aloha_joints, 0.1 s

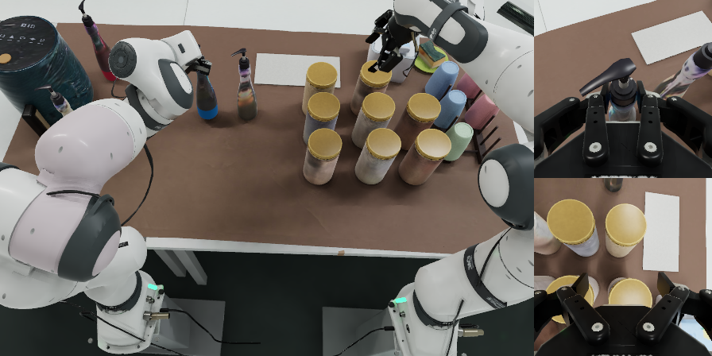R joints 11 0 -3 -111 27 120 -95, 581 -221 261, 11 42 -90, 99 4 13, 88. L joints 18 -20 -43 -142 -60 167 51, 561 233 237, 65 -26 -72, -37 -93 -1, 35. Camera -196 18 1077, 44 2 -90, 5 -100 0
[0.314, -0.345, -0.756, -2.476, -1.042, 2.921, 0.887, 0.40, 0.198, -0.005, -0.047, -1.944, 0.472, 2.095, -1.663, 1.00]

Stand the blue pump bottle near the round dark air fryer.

[0.361, -0.372, -0.712, -2.451, -1.036, 2.883, 0.883, 0.00, 0.198, -0.005, -0.047, -1.944, 0.472, 2.095, -1.663, 1.00]
